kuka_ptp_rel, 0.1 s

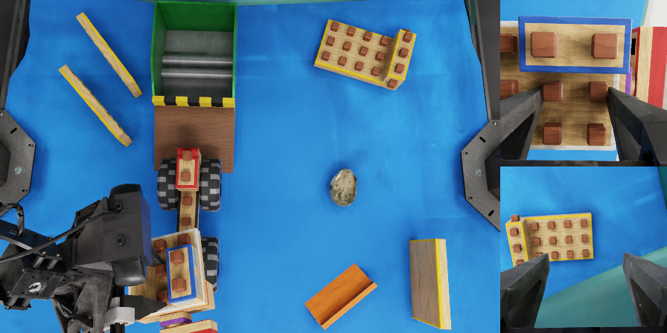R joints -34 8 -22 12 105 -102, 183 -129 304, -17 9 -98, 33 94 3, 51. L joints -29 -13 31 12 37 -53, -172 115 193, -17 -57 -81, -93 -18 32, 45. Camera -134 11 681, 21 -2 -98, 1 -100 2

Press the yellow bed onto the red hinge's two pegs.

R: PTP_REL {A1 -2.84, A2 0.63, A3 1.47, A4 0.17, A5 -1.29, A6 -3.64}
R: GRIP(51.2)
L: PTP_REL {A1 -1.88, A2 2.42, A3 -2.06, A4 0.80, A5 3.88, A6 1.63}
L: GRIP(30.6)
